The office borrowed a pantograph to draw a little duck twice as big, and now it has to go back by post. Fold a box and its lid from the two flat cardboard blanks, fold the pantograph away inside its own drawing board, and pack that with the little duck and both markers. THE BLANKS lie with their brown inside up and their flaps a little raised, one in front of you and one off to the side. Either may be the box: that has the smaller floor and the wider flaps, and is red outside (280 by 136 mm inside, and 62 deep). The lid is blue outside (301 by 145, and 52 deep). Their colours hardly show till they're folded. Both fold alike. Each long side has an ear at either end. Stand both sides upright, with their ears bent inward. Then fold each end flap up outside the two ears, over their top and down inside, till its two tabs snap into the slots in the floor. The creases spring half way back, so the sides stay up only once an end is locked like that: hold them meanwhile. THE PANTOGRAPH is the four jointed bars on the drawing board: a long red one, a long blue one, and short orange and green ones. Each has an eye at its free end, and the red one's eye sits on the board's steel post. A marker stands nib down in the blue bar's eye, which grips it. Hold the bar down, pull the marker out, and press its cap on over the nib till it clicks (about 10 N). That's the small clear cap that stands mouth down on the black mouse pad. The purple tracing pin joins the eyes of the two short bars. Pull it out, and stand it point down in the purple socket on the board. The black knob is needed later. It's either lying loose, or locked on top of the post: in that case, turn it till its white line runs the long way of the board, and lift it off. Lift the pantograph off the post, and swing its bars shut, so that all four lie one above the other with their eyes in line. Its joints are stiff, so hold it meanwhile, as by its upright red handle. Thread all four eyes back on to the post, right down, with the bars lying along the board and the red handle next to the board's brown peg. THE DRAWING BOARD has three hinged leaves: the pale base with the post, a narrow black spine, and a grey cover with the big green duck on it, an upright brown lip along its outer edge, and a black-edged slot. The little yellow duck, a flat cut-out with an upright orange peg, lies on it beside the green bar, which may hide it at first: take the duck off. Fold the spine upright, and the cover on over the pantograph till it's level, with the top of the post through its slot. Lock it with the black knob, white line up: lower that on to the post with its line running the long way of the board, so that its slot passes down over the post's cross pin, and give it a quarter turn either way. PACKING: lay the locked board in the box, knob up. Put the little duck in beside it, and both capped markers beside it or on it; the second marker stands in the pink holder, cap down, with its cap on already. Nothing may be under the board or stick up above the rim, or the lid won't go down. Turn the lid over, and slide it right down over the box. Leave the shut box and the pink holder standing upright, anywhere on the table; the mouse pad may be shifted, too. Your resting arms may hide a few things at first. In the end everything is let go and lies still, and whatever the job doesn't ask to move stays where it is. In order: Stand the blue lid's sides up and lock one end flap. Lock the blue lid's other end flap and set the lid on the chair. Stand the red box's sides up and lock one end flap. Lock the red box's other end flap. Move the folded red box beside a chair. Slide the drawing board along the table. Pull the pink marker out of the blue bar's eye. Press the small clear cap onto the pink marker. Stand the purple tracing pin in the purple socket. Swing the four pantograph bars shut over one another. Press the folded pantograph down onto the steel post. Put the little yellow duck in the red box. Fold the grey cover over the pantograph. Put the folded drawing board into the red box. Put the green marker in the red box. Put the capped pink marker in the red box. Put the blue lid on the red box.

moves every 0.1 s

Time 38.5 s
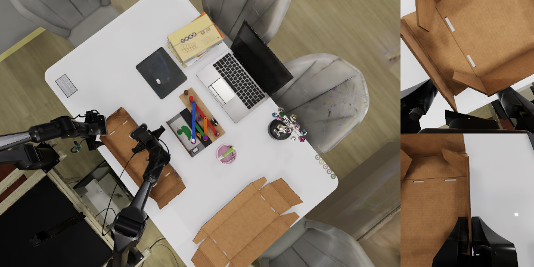C585 R441760277454575548577507564003 L396756275515599505508504400083

R493530483491497501499 L526478496524510488488
R493530483491497501499 L527477494523512487492
R492530484491497502499 L529478492521513486491
R492530484491497502499 L530479489519514485494
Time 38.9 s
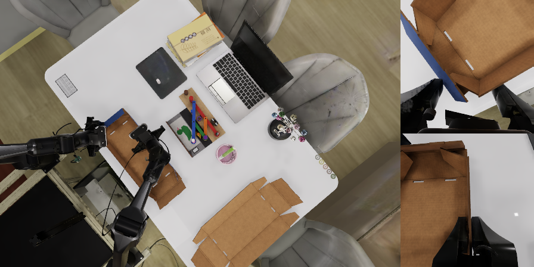C585 R441760277454575548577507564003 L399755273520595525495527404070

R492530484491497502499 L531480487515515485491
R492530484491497502499 L531481484511516485493
R492530484491497502499 L528483486510518488491
R492530484491497502499 L525484487511519491494
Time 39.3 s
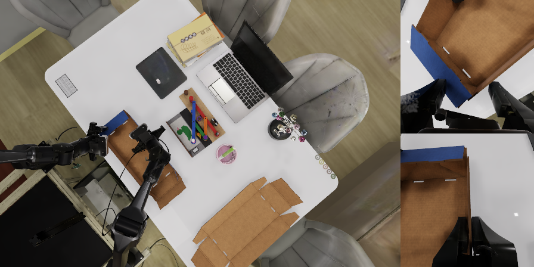C585 R441760277454575548577507564003 L402754270529590534482540410060

R496530486492498501499 L518485487503523494504
R500529488493500499499 L514486485494526496506
R501529488493500499499 L508486486491525500511
R502529489493500499499 L501488490492520504508
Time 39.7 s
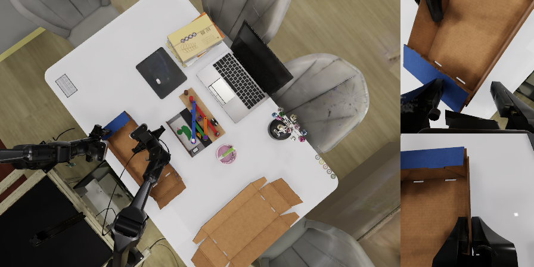C585 R441760277454575548577507564003 L404753266534592521460534415069

R501529488493500499499 L501493492495519505500
R500529488493500499499 L502498493497520506500
R501530488493500499499 L502504495499524508493
R502530487492500499499 L501509496501527510493
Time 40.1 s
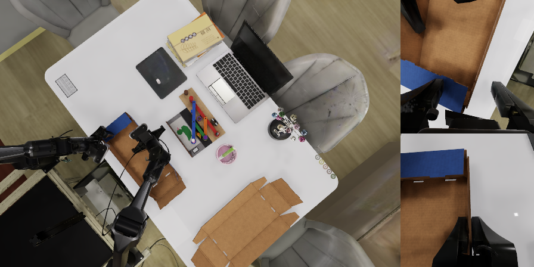C585 R441760277454575548577507564003 L404753264529595510439527425067

R502531487492499499499 L496513503507534509500
R502531486492499499499 L491516509512539508500
R502531487492499499499 L489513512512538507506
R503531487492500498499 L488511512511534507506
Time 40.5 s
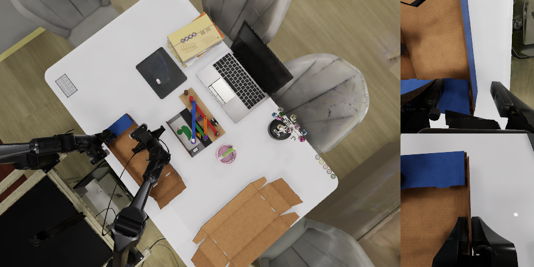C585 R441760277454575548577506564003 L402757266525596508413526459069

R502531487492500499499 L488508512510531507510
R503531487492500499499 L489506512509530506507
R503531486492500499499 L491505514510529505507
R503532486492500498499 L494503516510529503500
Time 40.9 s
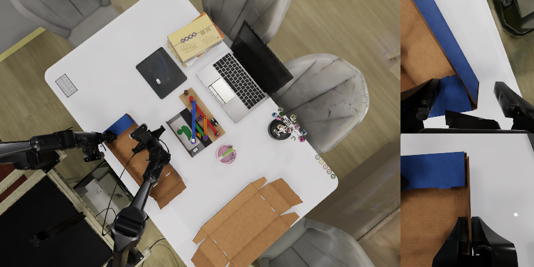C585 R441760277454575548577506564003 L400758269523597509403524493079

R503532486492500498499 L495503516510527502505
R503532486492499499499 L497502516511527502500
R502522490494500500499 L504501516512523499492
R501512493496501501499 L511499516513521497491
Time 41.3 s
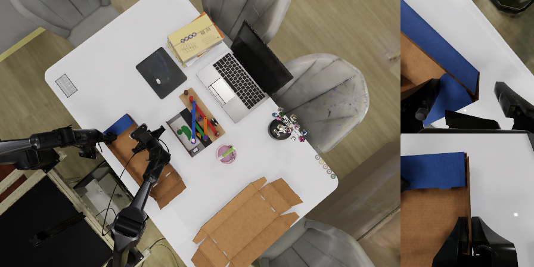C585 R441760277454575548577506564003 L401759273526596512405523523077

R501506497498502501499 L513498510509513497485
R501501499500502501499 L513498505504505497485
R500496501501503502499 L513498501501500497485
R499490503502503503499 L512498499499498498485
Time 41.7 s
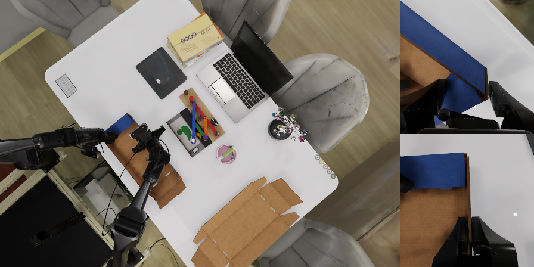C585 R441760277454575549577506563003 L404759275529594515408524531055

R499491502502502503499 L503499503501497506485
R499492502502502503499 L495500507502496515485
R498492502502502503499 L492500506502497514485
R497492501501502503499 L493499505502497509485
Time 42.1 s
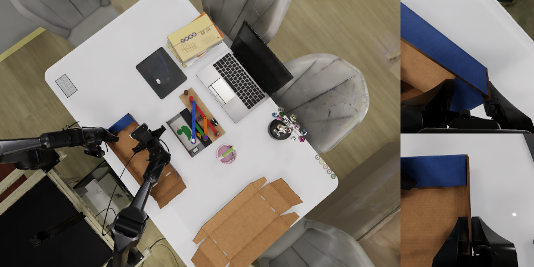C585 R442760277455574549577505563003 L405759276519597516406514530035

R497492500501502503499 L494499503501498504485
R497492501501502503499 L496498502501498502485
R497492501501502503499 L497498501500498501485
R497492501501502504499 L497497501500498501486
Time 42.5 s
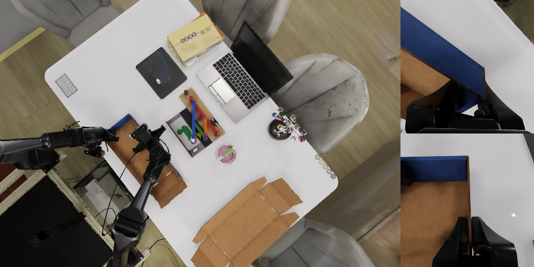C585 R442760277455574549577504564003 L404760276517597517406512531022

R497492501501502504499 L497497502500498501487
R497492501500503504499 L497497502500497501487
R497492500500503504499 L497497502500496500488
R497492500500503504499 L498497502500496500488
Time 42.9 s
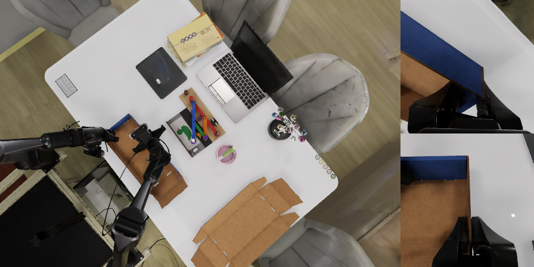C585 R442760277455574549577504564003 L404760276517597517406511532020

R497492501500503504499 L498497502500496500492
R497492501500503504499 L498497502500496500492
R497492500500503504499 L498497502500496500531
R497492500500503504499 L498497502500496500531
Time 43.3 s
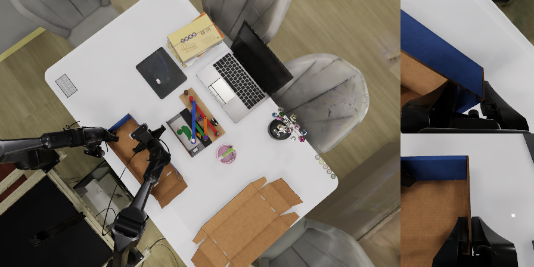C585 R442760277455574550577504564003 L404760276517597517405511529038

R497492501500503504499 L498497502500497500521
R497493500500503504499 L499497502
R497493500500502503499 L500497501
R497493500500502503499 L501497501
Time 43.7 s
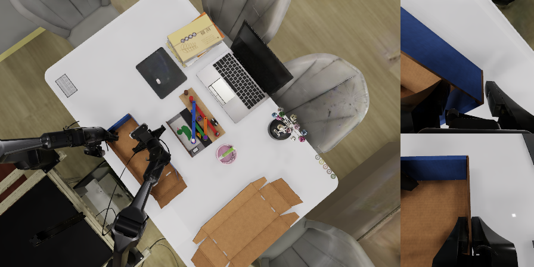C585 R442759277455574550577505563003 L403760276516597517404511526049

R497493500500502503499 L501497501
R497493500500502503499 L501465501
R497493500501502503499 L500432500501502498500
R497493500501502503499 L499439499
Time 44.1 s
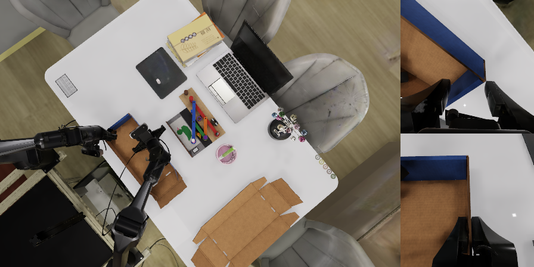C585 R442759278455574550577505563003 L404749277516597518404511526049

R497493500501502503499 L498464498
R497493500500502503499 L499488498
R498494500 L501494499
R498494500 L502494499
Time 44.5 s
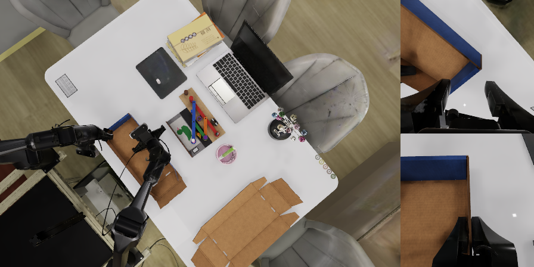C585 R442759277454574550577505563003 L403745276516597518404511526049

R498493500 L502494499
R498494500 L502494499
R498493500 L502494499
R498494500 L502494499
R498494500 L501495499
R498493500 L501496500
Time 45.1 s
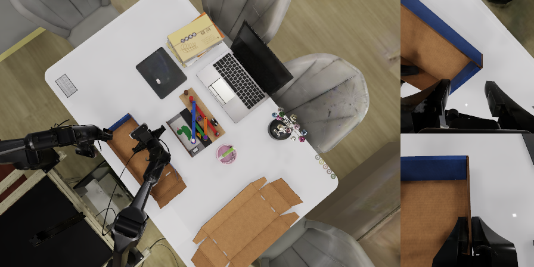C585 R442759277454574550577505563003 L404744276517597518405512528049

R498494500 L500498500
R498494500
R498494500
R498493500501501502539 L504500499497498500500
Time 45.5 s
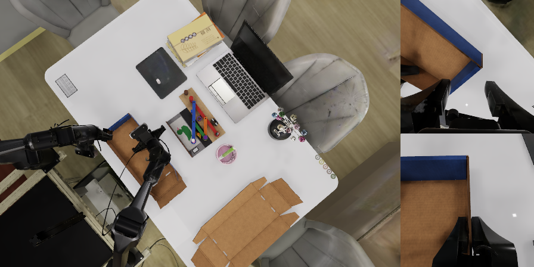C585 R442759278454574550578505563008 L404743276517597517405512528049

R498493500501501502539 L507502497495496500500
R500490494500501502527 L515499494490492499500
R503486487499500502508 L521498492486489499500
R510477480497501502500 L524498491484487499500
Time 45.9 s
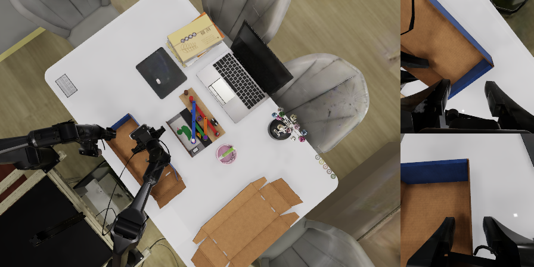C585 R442757276454573550578507562040 L409742275518598509403517519049

R517470476496502502500 L524499490484487499500
R517472478496503502500 L518501491487489499500
R516475480492508502500 L519500490486488499500
R515478482488512502500 L522498489484487498500
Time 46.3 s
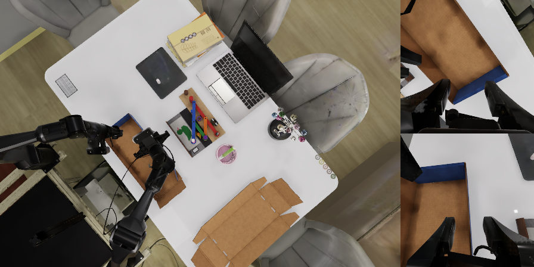C585 R447748270455575549581510558040 L416741273520598498402520505049

R515479481485516502500 L527497487482485497500
R516478482485518501500 L529497486481484497500
R519480481486519500491 L529496486481484497500
R520484480486520499491 L529495486480485497500
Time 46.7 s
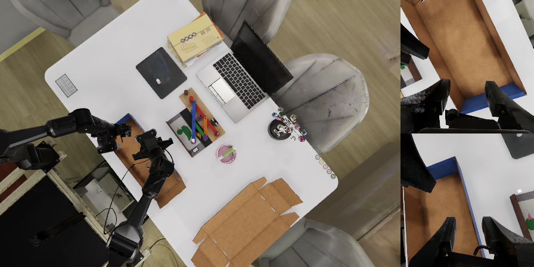C585 R452742265463582543590520539034 L425740270525596485404523486049

R521491479487519499489 L527494486481486497500
R520496480489517499493 L524494486482487498500
R518500482491514499500 L520493487484489498500
R513503487494509499500 L514494490488492498500
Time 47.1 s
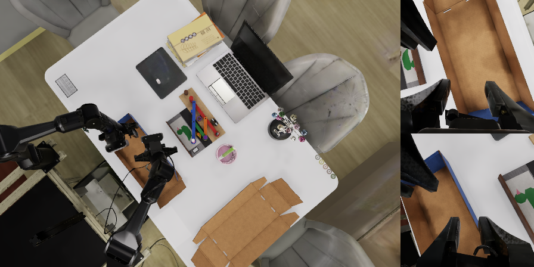C585 R457740259471587539595523520025 L432740268529592474407521471049

R511504488494508499494 L511494490490494498500
R510504489495507499494 L511493491491494498500
R510504489495507499500 L511493490490494498500
R511503489495507498500 L511493491490494498500
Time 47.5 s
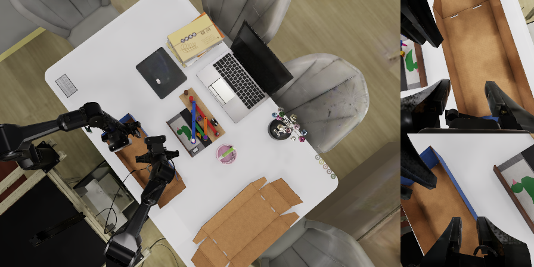C585 R459740257473589537596524513020 L435739267531590470408520466049

R511504489495507498500 L511492491490494498500
R511504489496507498500 L511492491491494498500
R509504491496506498500 L509492491491495498500
R508503493497504498500 L506492492493496499500
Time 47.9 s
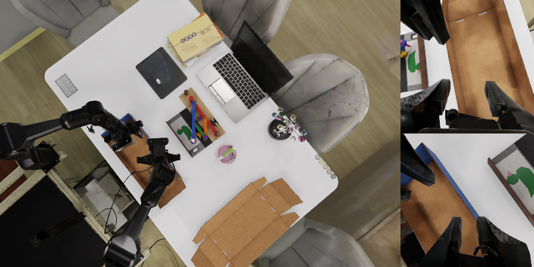C585 R460741254476591535597523506020 L438739266533588467410519461049

R507503496498502498500 L504492492494497499500
R505503497 L503492493495498499500
R505502497 L503493493495498498500
R505502497 L502493493495498498500
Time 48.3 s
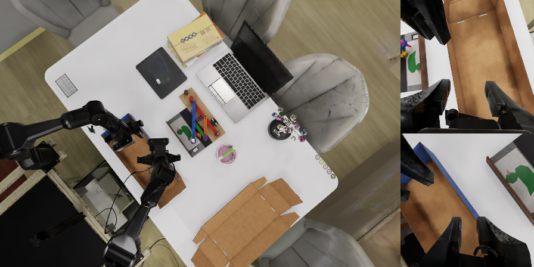C585 R461741254476591534597523505020 L438739266533588466410518460049

R505502497 L502493493496498498500
R505502497 L502494493496498499500
R505502497 L502494493496498499500
R505502497 L502494493496498499500
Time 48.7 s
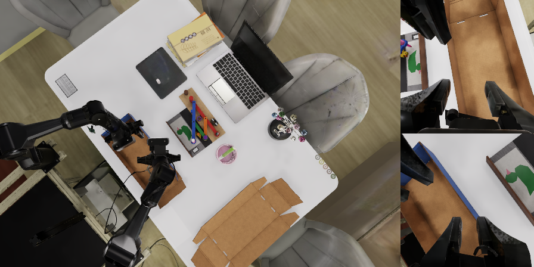C585 R461741254477591534597523505020 L438739266533588466410518460049

R505502498 L502493493496499498500
R503502498 L502493493496499498500
R502502499 L502494494496499499500
L501495494497499499500
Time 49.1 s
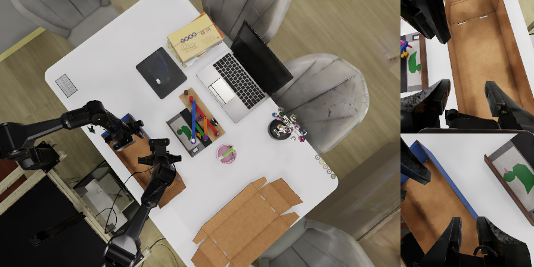C585 R462741253478591534597522505020 L438739266533588465410518459049

L501495494497499499500
L501495495497499499500
L501495495497499499500
L501495495497499499500
L501495495497499499500
L501495495497499499500
L501495495
L500496496
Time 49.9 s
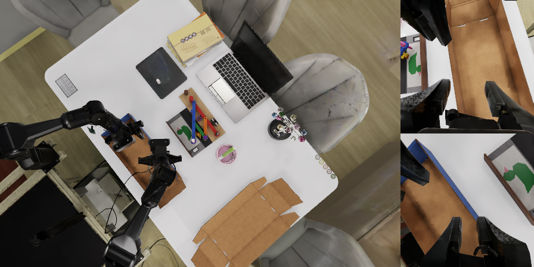C585 R462741253478592533597522504020 L438738265534587464411517458049

L500497498
L500497498
L500497499
L500497498
L500497498
L500497499
L500497499
L500497499
L500497499
L500497499
R507498493498507499494 L509501496495496499500
R514497486495513498494 L517504495490493499500
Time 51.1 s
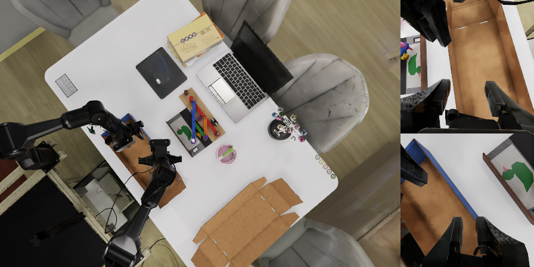C585 R463741252479592533598521501016 L439738264535586462412516456049

R520497481494519498492 L525508495486490499500
R523497480493521497494 L528511497485488499500
R524498480493522496495 L528515498485487499500
R523499480494522496500 L527517499485487499500
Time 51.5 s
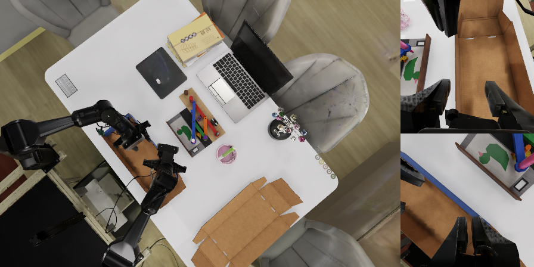C585 R469740246489595529596518478004 L447742261539579452417507444049

R524500479494522495495 L522514500488490499500
R525501479494522495500 L517510500490493499500
R525502478494522495500 L510503500494496499500
R525502478494522494500 L506499500497497498500
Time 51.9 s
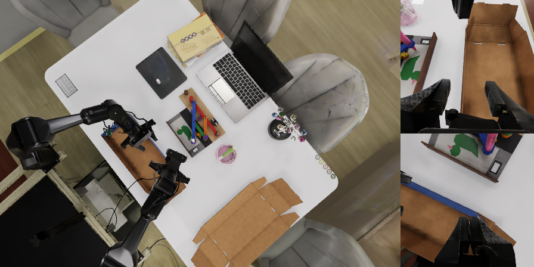C585 R476740239500597524588512454000 L451746261543574448422502437049

R522504478495522494500 L504498501
R520505480495520494500 L502498500
R516505485496516495500
R515505488497513496500
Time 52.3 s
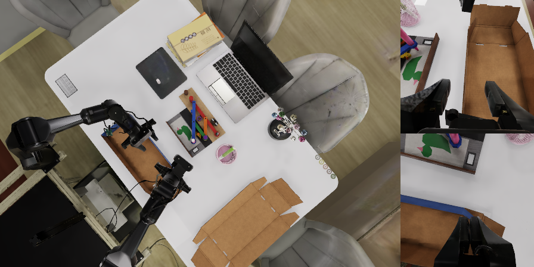C585 R480741233508598518577506436000 L452746261544574449423502436049

R513505490498511496500
R512505490498509496500
R512505491498508495500
R511505491498508495500
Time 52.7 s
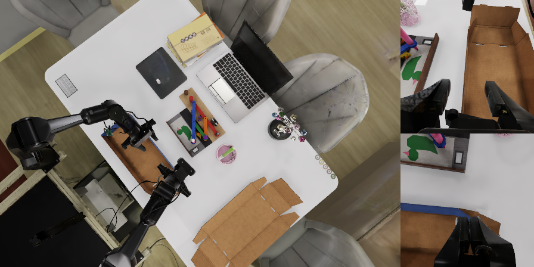C585 R482743230511598516570504428000 L452746261544573448423502436049

R510504494498506496500
R509503494498506496500
R509504493498507497500
R508503494498505497500
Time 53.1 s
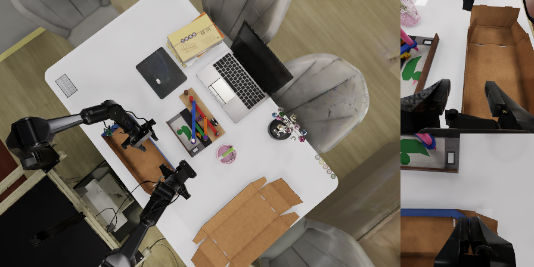C585 R483744229513598515564503423000 L452746261545573448423502436049

R508503496498502497500
R507501497498500497500
R507501498498500497500
R507501498498500497500
R507501498498500497500
R507501498498500497500
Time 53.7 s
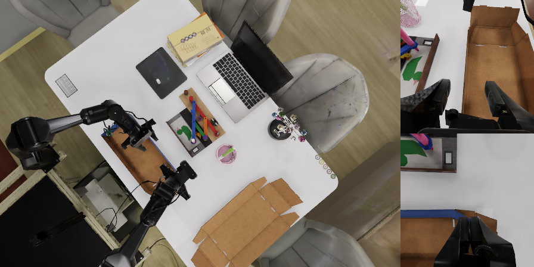C585 R483744228514598514563502422000 L452746261545573448423502436049

R507501498498499497500
R505501498499499497500
R505501499
R505501499
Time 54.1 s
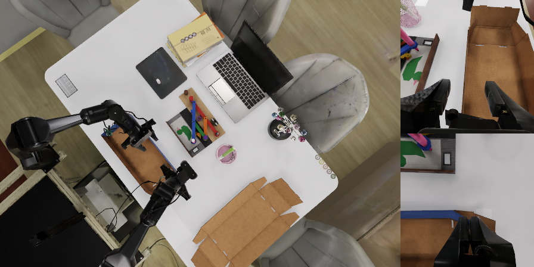C585 R484744228515598514563502422000 L452746261545573448423502436049

R504501499
R504501498
R504501498
R504501499
R504501499
R504501499
R504501499
R504501499
R503501499
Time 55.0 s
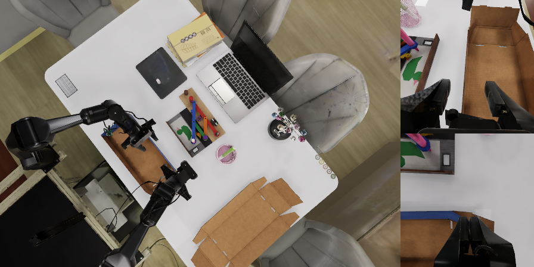C585 R484744228516598514563501422000 L452746261545573448423502436049

R502501499
hold
hold
hold
R500503501 L507511494499504503500
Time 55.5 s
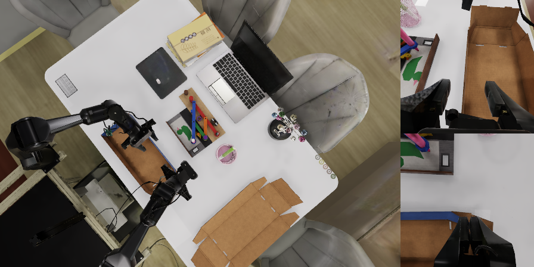C585 R485744228516598513563500423000 L452746261545573448423502436049

R501505502499500500500 L514522488498507506500
R501507502 L518529483499506506500
R501509502 L515532479499503505500
R501509503499501501500 L513531479499501503500
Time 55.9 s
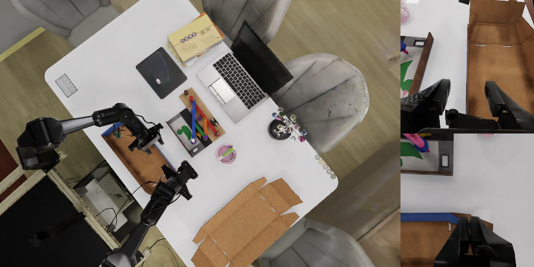C585 R485745228517598513563500423000 L457753257540574446420499440049

R501508504 L515529481
R501507503 L512519487500500501460
R501504503 L508510491500501500460
R501501503 L504503495500501500464
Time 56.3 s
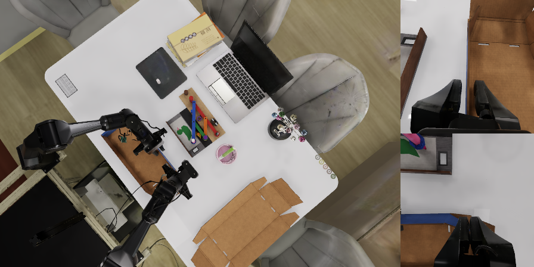C585 R485747228516598512563499422000 L460759254539574446420498440009

R501500503 L503501497500500500484
R501500503 L502501497
R501500503 L502501497
R501500503 L502502497
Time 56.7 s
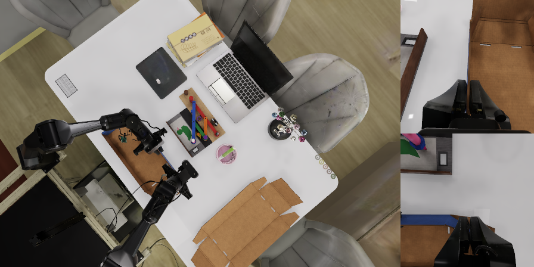C585 R485747228516598512563499422000 L460759254539574446420498440002

R501501503 L502502497
R501502503 L502501497
R499514502 L502501497
R498525500 L502501497
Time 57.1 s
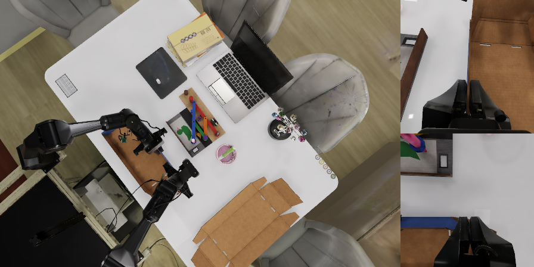C585 R486748229516598513563500422000 L460759254539574446420498439002

R497531498 L502502497
R495534497 L502501497
R485522492499499501500 L501501497
R476511487 L501501497
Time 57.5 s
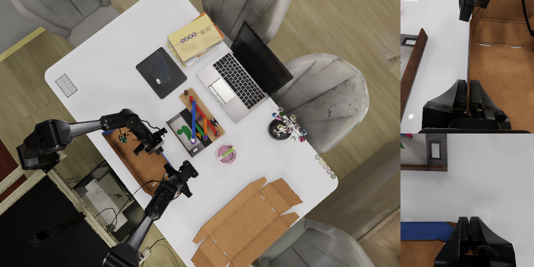C585 R484758227516598512562499422000 L460759254539574446420498440002

R469505483 L501501497
R466501484500499500500 L501501497
R464502484 L501501498
R463503485498499501500 L501501498
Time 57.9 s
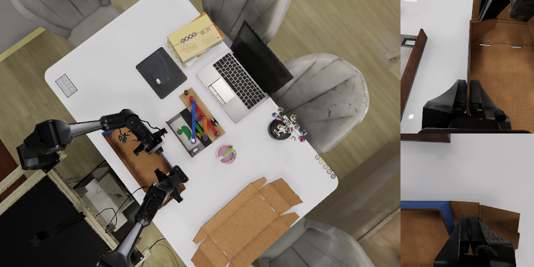C585 R474758222516598512562499422000 L460759253539574446420498440002

R470493482 L501501498
R479483478497500501500 L501501498
R480481473497500501500 L501501498
R478485468496500502500
